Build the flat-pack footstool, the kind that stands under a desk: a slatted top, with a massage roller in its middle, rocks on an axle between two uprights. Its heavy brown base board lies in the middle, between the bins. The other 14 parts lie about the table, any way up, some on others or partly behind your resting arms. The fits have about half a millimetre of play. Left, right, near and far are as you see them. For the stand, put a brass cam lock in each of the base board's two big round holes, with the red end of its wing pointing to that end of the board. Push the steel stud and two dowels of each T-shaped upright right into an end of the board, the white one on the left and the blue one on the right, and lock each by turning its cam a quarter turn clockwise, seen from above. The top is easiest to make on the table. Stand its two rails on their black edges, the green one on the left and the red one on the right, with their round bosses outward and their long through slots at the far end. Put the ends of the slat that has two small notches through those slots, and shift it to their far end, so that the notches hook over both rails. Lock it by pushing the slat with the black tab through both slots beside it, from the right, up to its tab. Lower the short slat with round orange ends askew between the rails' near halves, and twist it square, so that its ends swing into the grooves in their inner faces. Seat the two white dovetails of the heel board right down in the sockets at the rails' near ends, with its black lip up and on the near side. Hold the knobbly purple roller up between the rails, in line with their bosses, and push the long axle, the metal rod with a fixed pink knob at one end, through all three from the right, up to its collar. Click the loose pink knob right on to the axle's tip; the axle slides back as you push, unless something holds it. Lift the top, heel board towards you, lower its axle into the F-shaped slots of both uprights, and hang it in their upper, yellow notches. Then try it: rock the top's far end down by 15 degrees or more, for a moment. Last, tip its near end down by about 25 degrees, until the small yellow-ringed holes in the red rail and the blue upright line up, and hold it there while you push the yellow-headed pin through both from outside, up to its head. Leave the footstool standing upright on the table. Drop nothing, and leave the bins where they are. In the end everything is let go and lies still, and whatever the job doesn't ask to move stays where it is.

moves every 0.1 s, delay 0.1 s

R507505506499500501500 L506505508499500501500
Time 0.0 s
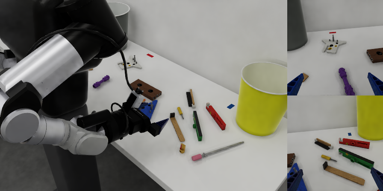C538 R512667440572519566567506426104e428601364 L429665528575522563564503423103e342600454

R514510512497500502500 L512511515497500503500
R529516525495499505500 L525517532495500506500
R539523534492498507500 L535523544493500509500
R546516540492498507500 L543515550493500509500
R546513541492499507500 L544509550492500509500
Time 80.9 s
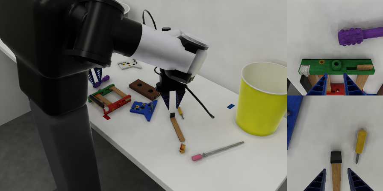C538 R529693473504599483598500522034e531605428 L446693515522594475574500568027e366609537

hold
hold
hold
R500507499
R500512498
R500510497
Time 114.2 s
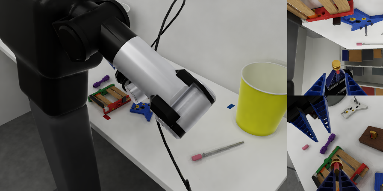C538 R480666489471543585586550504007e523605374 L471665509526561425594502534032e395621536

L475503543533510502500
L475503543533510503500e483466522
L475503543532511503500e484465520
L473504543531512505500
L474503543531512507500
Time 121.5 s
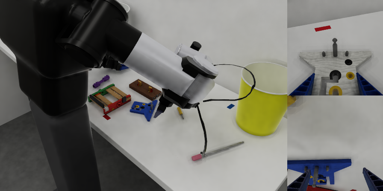C538 R513695471467594509472499404080e531609403 L480702578585533541543500410066e383635512

hold
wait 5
L500490499
L500480498500500502490
L504468493506503512490
L504473487506504514490
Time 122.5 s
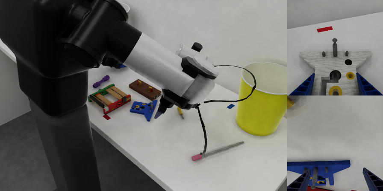C538 R513695470467594509472499404080e531609403 L478698578582538542545503411066e378632516

L510468477507508517490
L505478481506506516490
L507475478508509521490
L503481471508511531490
L509475471509515532490e541463538
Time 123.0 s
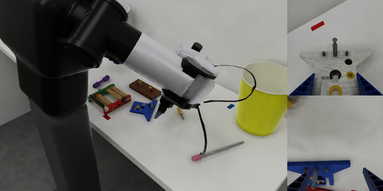C538 R513695470467594509472499404080e531609403 L477689570566563541529529409066e375612539

L508482470507516532490e548478523
L506487472505517532490
L507488473503518532490
L506492476502518532490
L506494477501518531490
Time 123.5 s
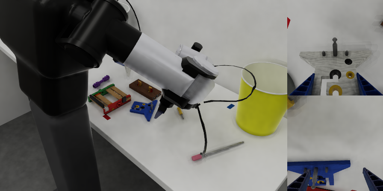C538 R513695470467594509472499404080e531609403 L477684554527591533477539411066e402600549

L505502477498518531490
L504509478496518531490
L503514484496515526490
L502516488496511520490
L501512493497506513490
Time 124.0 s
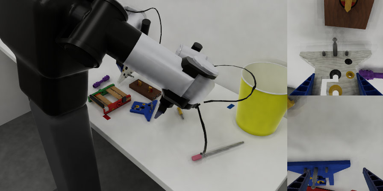C538 R513695470467594509472499404080e531609403 L478688542484596525435509425066e432600540

L501508496498504507490
L501503500499502503490
hold
L502498500
L502498499
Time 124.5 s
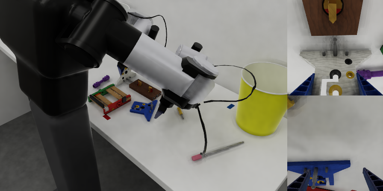C538 R513695470467594509472499404080e531609403 L477692540476594524431500428066e438602533

L502499499
hold
hold
L505501497
L508502494
L509502492
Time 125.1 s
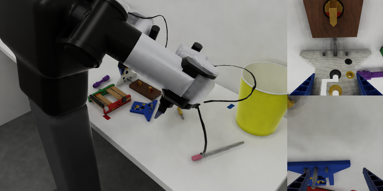C538 R513695470467594509472499404080e531609403 L479692539476594524430500428066e439602532

L509501492
L510500492
L510500492
L506500495
L505500495
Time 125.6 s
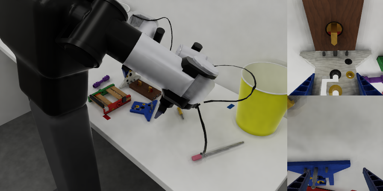C538 R513695470467594509472499404080e531609403 L483692535476594524430500428066e444602528

L506500495e508494495
L506500494e509493494
L503500499
L503500498
L504500497
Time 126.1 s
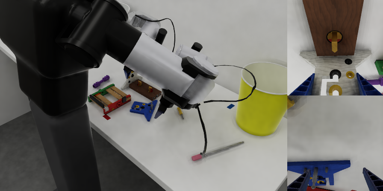C538 R513695470467594509472499404080e531609403 L485692533476594523430500428066e446601526

L505500496
L505500496
L503500497
L502500499
L502500499
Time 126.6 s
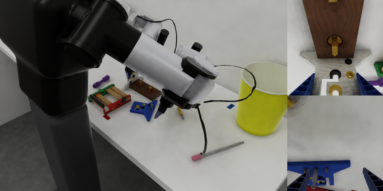C538 R513695470467594509472499404080e531609403 L487692532476594524431500428066e448601524

L502500499
L502500499
L502500499
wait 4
L500500500500500500514
L500500500500500500512
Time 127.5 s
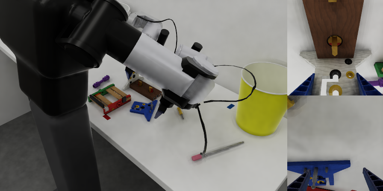C538 R513695470467594509472499404080e531609403 L487692532476594524430500428067e448601524

L499500501500500500508
L498500501
R502491504503502499500 L500490499
R504481509506505499500 L503481496
R509464518512510500500 L507469492
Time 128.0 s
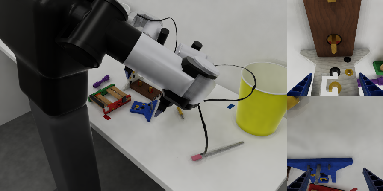C538 R514693472468594513470503405080e532607400 L488689531476594524430500428076e447599525

R511451525516513500500 L506463489500499499500
R513446527517514500500 L491465476497495491500e482476533
R510445527518513502500 L474471464494493484500e463478548
R511446526518513503500 L468485452491492478500e451492546
R512446526517513503500 L470498441487489474500
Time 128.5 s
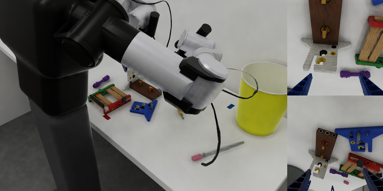C538 R520666486473584547448529420080e533600388 L484674520490598517440508421076e440592536

R510455521514510503500 L485512441485488473500
R508464517512508503500e494503489 L500521444483488474500
R505478510508506502500e495505493 L514532454483489478500
R503487506505503501500 L523541463485490482500
R501495502 L521539476489492488500
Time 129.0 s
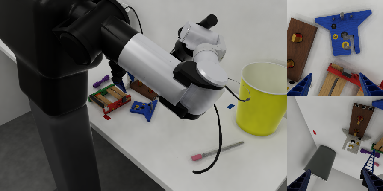C538 R524647495479570568435542437080e531599381 L487683493537593493464507407076e419604544

L515535485492495493500e485531483
L511523493495497496500e490521487
L505515495497497498500
L504506498
L499503498
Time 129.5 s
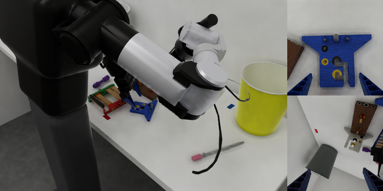C538 R524646496479569569435542437080e531599381 L494695487548587487472501404076e414617537

hold
hold
L502506499499500500508
L505511498499500500508
L503510499
L501508498
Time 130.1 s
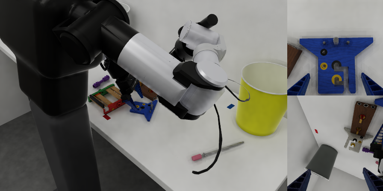C538 R524646496479570569434542437080e531599381 L496698487549586486472500404083e415618536

L502508499
L502508498
L501507499
L500506499
L501506499
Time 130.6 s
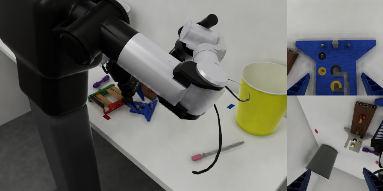C538 R524646496479570569434542437080e531599381 L497701486549586486472500404083e416619534

L501506499
L501505499
L500504499500500500468
L499502499500500500468
L498501500500500501481
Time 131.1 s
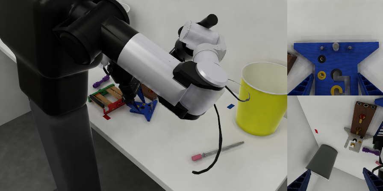C538 R524646496479570569434542437080e531599381 L498703486549586486472500404068e417620533

L498501500500500501487
L498501500500500500487
L498501500501500500487
hold
hold
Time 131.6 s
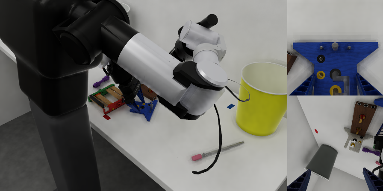C538 R524646496479570569434542437080e531599381 L498703486549586486473500404066e416620533

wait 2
L496491501
L493480501499500501490
L491459509490488501490
L491444517482477502490
L490440523479472503490
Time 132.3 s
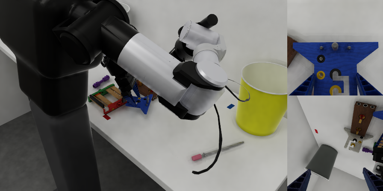C538 R524646496479570569434542437080e531599381 L493692488547587484485490402066e412616538

L491439521476469504490
L502452520474467504490e472495507
L513466519474465504490e480505498
L519480518473463505490
L523486517473464505490
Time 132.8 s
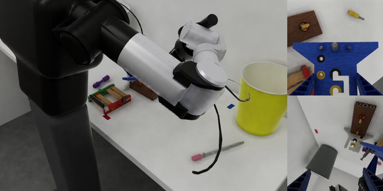C538 R524646496479570569434542437080e531599381 L492670498551582474545449427066e399612543

L524488515472464505490
L525488516473464506490
L525488516473464506490
L524488516473464505490e501520482
L523489515473464505490e502521480
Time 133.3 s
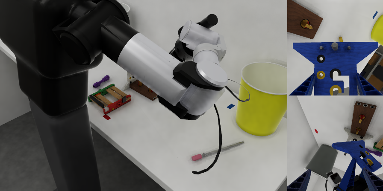C538 R524646496479570569434542437080e531599381 L504664505560575471578438503066e398619538

L523489516473463505490
R496504505 L523496515479472504490
R491508510 L523504512486482502490
R485512515 L518508510493490501490
R483514517 L513506506498497499490
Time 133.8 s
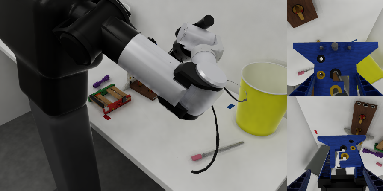C538 R522649498480570569434542438080e531601383 L514664511567570475567458561066e401627530

R486510512 L507502504
R492506508 L503499502
R497502504 L503497501
R498500502 L503497501
L503497501
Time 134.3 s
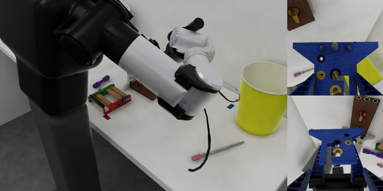C538 R517653503479570569434542437080e530605387 L516666512567570475566458562066e403627529

L502497501
L502497501
L501498501
L501498501
hold
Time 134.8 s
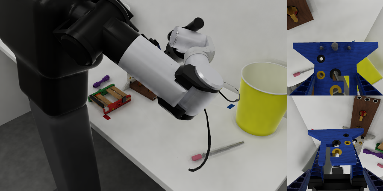C538 R517653503479570569434542437080e530605387 L517665512568569476566458562066e403627529

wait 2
R499505505
R497508508
R497509508500501499500
R498507506
R498505505
R500505504
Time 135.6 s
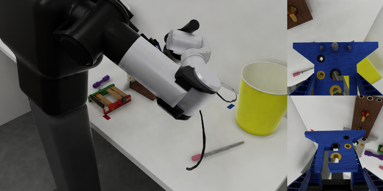C538 R516656506480570569435543438080e530608390 L517665512568569476566458562066e403627529

R500505504
R499505504
R499504504
R500503503
R501502501499500500472
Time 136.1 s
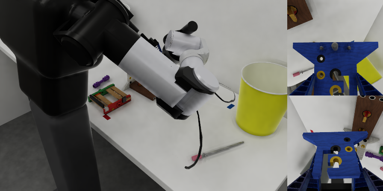C538 R515658508480570569435543438080e529609392 L517665512568569476566458562066e403627529

R501501500499500500472
R501501500500500500485
R501501500500500500487
R501501500500501500487
R500501499500501500487
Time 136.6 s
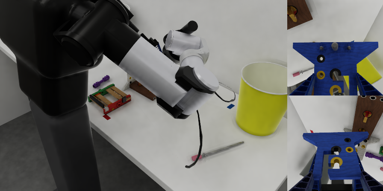C538 R515658509480570569435543438066e529609393 L517665512568569476566458562066e403627529

hold
hold
hold
hold
L500500500500500500514
L500500500500500500514
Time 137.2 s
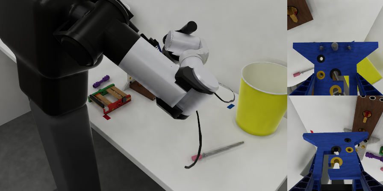C538 R515658509481570569434543438066e529610392 L517665512568569476566458562067e403627529

L500500500501500500510
hold
L499502500
L499502500
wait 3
L494496501
L489490503
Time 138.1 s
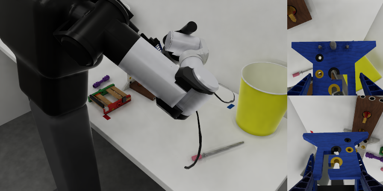C538 R515659508481570569434543438066e529609393 L517665512568569476566457562078e403627529

R503491497495500501490 L486484507
R506484493490500502490 L483481507
R512498488481500502490 L487485505
R516520481472500503490 L492490503
R515540482474501503490 L497495502
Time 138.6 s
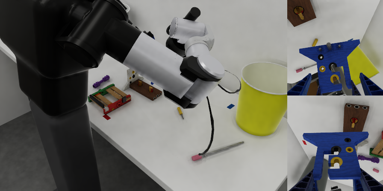C538 R518658503478583551433525430066e533604399 L510658514568569476566457562078e397625532

R513552486478502502490 L499499502
R507550488484501502490
R505539494491501501490
R504526495495501501490
R501516497497500501490
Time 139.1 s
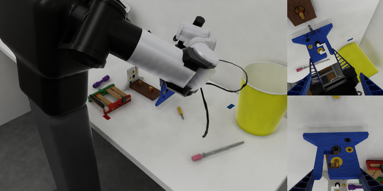C538 R523680497476594525431502427066e533606413 L509657515568569476566457562078e397625532

R501507499
R499503500
hold
hold
R496502504
R493504507
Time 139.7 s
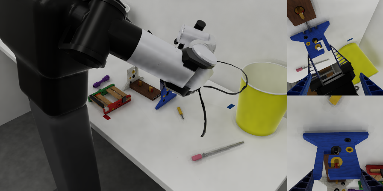C538 R523683497475594523431500427066e532607415 L509657515568569476566457562078e397625532

R491503508
R491501508
R491500509
R491500509
R495500505
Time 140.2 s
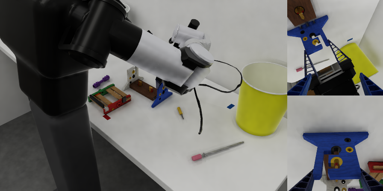C538 R519683501475594523431500427066e531608418 L509657515568569476566457562078e397625532

R495500504
R495500505
R494500506
R496500503
R496500503
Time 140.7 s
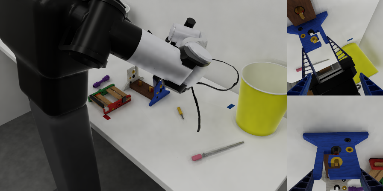C538 R516683504475594523431500427066e530608421 L509657515568569476566457562078e397625532

R496500504
R495500505
R496500504
R497500502
R498500501
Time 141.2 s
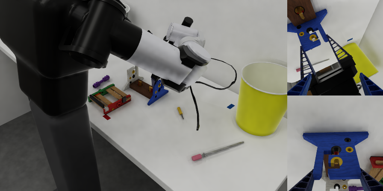C538 R515683505475594523431500427066e530609422 L509657515568569476566457562078e397625532

R498500501
R498500501
R498500501
R498500501
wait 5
R500500500500500500514 L494500506504503503500
R500500500500500500512 L487500513509507506500
R501500498499500500508 L476499526517515512500
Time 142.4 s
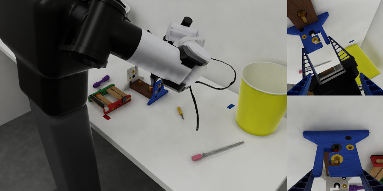C538 R514683506475594524431500427073e530609422 L507658517565572477569457558078e397622534

R502500498 L466500535522521518500
R505492496 L471498535519518515500
R507483495 L477499526514515512500
R503473501497500496500 L484501516509511509500
R496467506494500492500 L492499510505506506500
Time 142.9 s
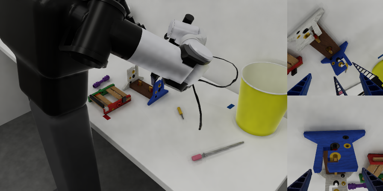C538 R515679504476595522431499428077e530607423 L493658531539591486591464521078e402608546

R485493516489498487460 L496500504502503503500
R478524522485498483460
R479534515488499487460
R491531508493500492471
R499523503495501495484
